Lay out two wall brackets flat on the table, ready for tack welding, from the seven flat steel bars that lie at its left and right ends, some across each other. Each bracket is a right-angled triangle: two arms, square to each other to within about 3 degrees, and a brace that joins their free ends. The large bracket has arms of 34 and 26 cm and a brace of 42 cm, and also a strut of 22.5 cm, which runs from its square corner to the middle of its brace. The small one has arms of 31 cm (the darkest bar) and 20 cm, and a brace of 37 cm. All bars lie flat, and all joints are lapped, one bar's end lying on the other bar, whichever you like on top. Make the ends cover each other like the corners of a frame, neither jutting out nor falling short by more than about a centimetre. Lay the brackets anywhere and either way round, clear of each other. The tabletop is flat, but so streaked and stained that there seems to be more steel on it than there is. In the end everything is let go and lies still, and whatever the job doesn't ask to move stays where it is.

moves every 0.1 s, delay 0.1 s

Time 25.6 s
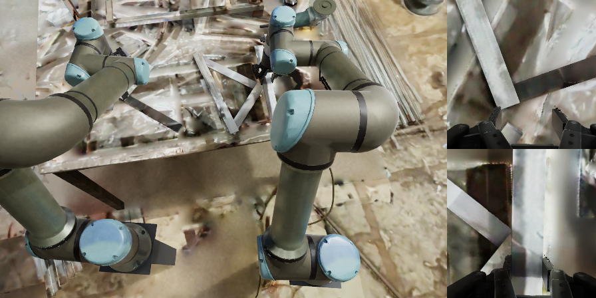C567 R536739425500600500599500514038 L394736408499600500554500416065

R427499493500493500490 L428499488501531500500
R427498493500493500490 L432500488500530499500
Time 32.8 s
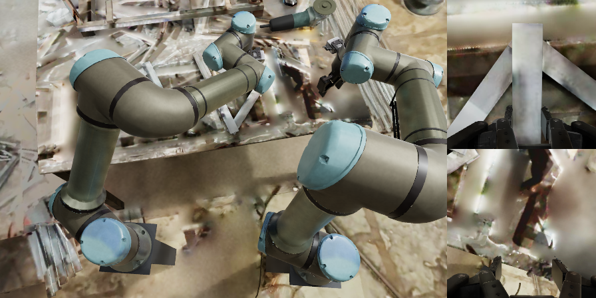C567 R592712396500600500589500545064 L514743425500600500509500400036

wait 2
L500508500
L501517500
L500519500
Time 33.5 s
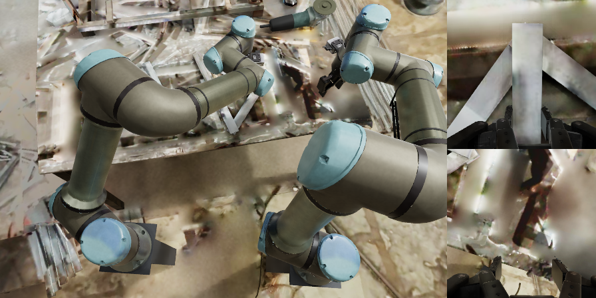C567 R592712396500600500589500545064 L514748425500600501509501400036

L499504499
hold
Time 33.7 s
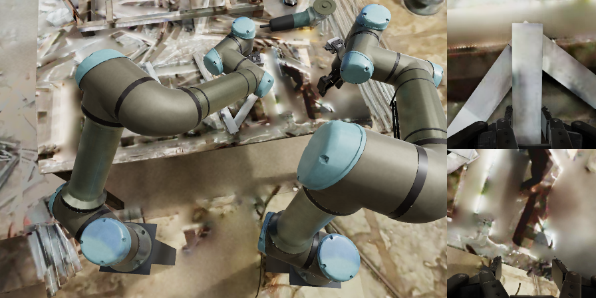C567 R592712396500600500589500545064 L514749425500600501509501400036

hold
L500500500500499500515
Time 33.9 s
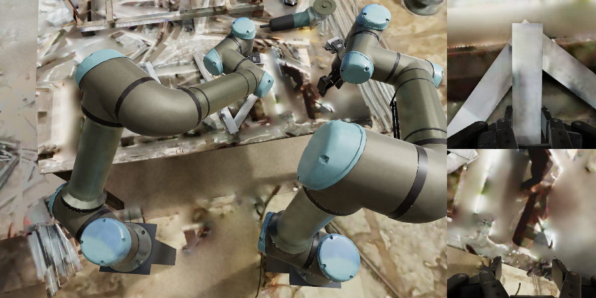C567 R592712396500600500589500545064 L514750425500600501509501400036

L500500500500499500515
L500500500500499500515
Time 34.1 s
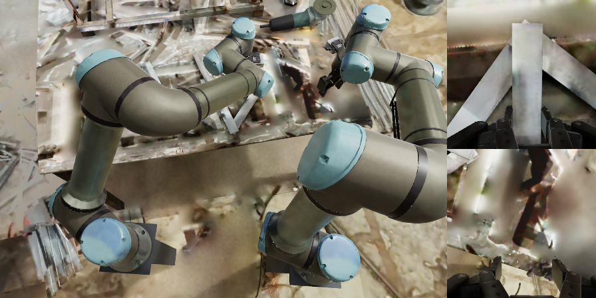C567 R592712396500600500589500545064 L514750425500600501510501400042

L500500500500500500509
L500491500
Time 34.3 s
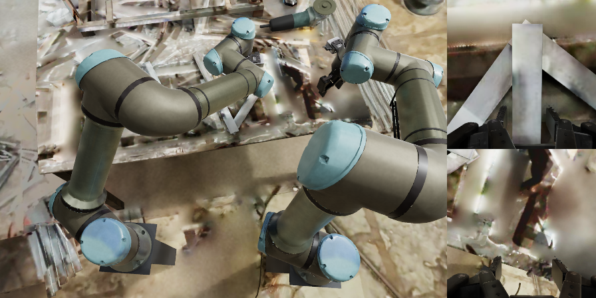C567 R592712396500600500589500545064 L514750425500600501510501400051

L500482499
L497463498500500500513
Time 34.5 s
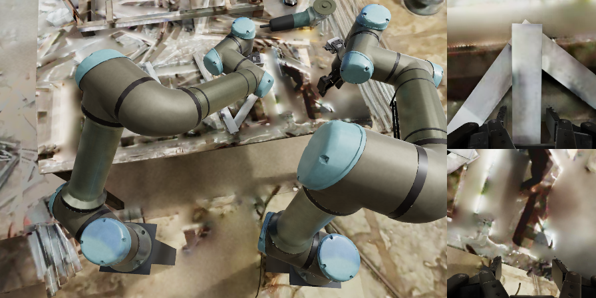C567 R592712396500600500589500545064 L514747425500600500510500400051

L495451497500500500513
L488439493500500500513
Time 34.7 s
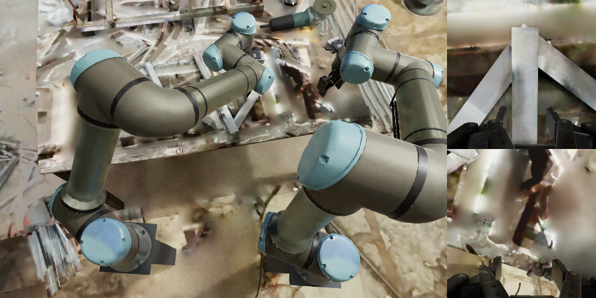C567 R592712396500600500589500545064 L513739424500600500510500400063

L481437489
L470440482
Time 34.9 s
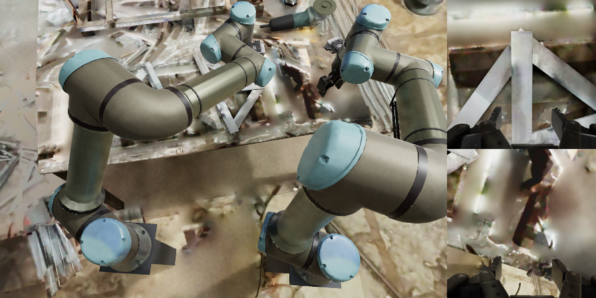C567 R592712396500600500589500545064 L511731423500600500510500400064

L463448477
L452465470
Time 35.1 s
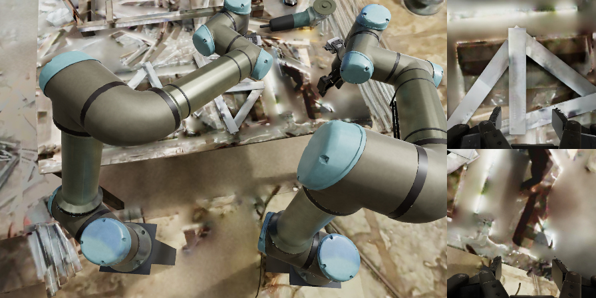C567 R592712396500600500589500545064 L506720420500600500510500400064

L446478467
L445492466
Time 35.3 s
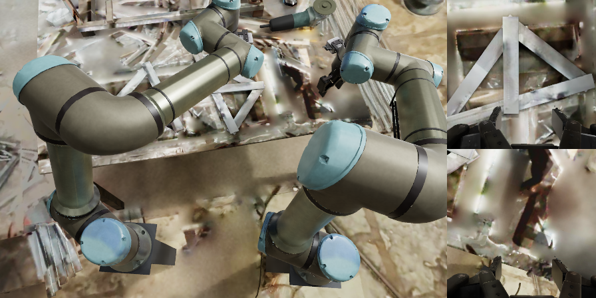C567 R592712396500600500589500545064 L497714415500600500510500400064

L450496469
L462499476
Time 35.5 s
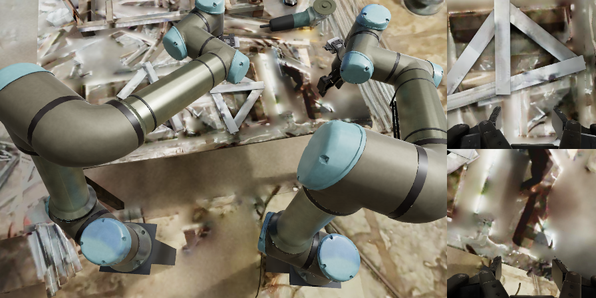C567 R592712396500600500589500545064 L485713408500600500510500400064

L472499482
L486499492
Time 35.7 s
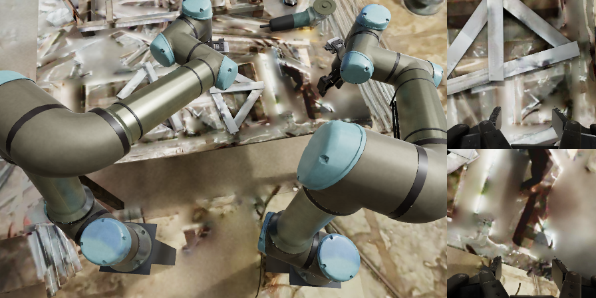C567 R592712396500600500589500545064 L480713405500600500510500400064

L494500496
hold
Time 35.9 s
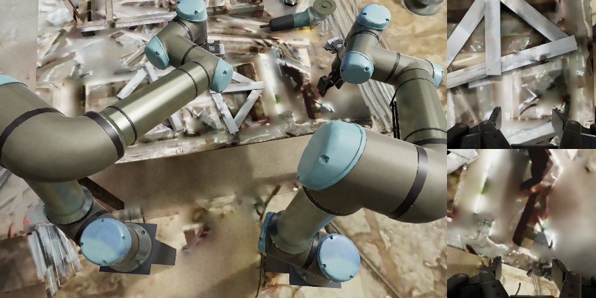C567 R592712396500600500589500545064 L478713403500600500510500400064

hold
hold
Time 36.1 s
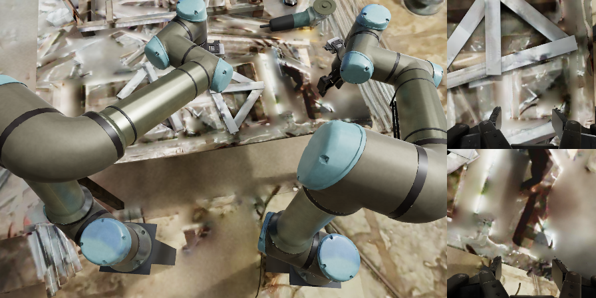C567 R592712396500600500589500545064 L477713403500600500510500400064

hold
hold
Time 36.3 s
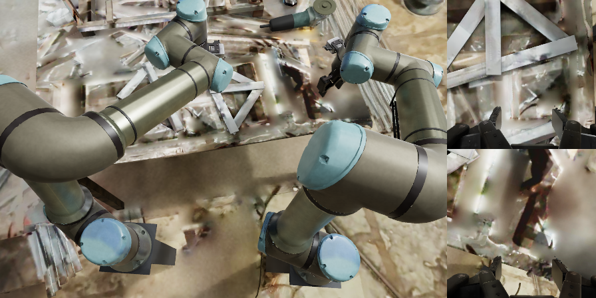C567 R592712396500600500589500545064 L477713403500600500510500400064

hold
hold
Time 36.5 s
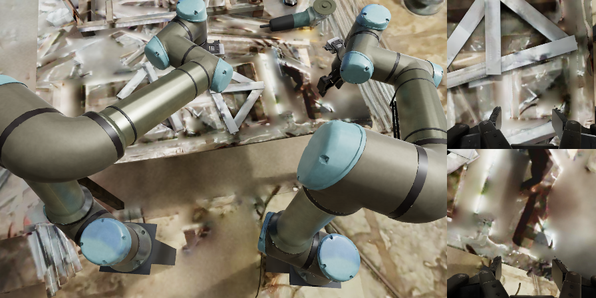C567 R592712396500600500589500545064 L477713403500600500510500400064

hold
hold
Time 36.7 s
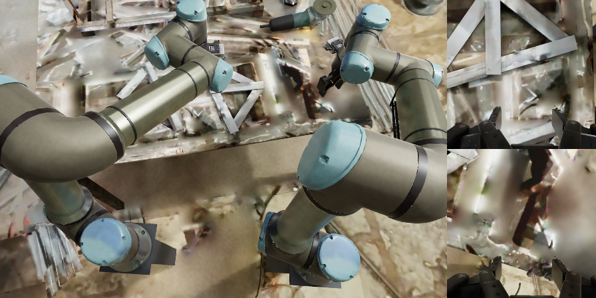C567 R592712396500600500589500545064 L477713403500600500510500400064

hold
hold
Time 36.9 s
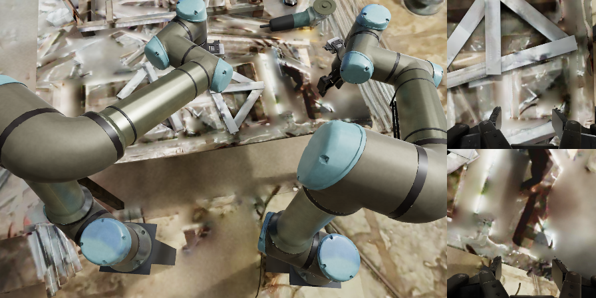C567 R592712396500600500589500545064 L477713403500600500510500400064

hold
hold
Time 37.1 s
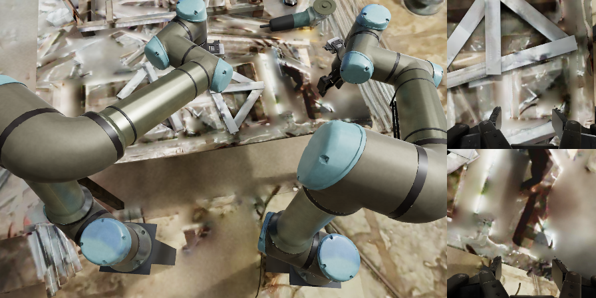C567 R592712396500600500589500545064 L477713403500600500510500400064

done
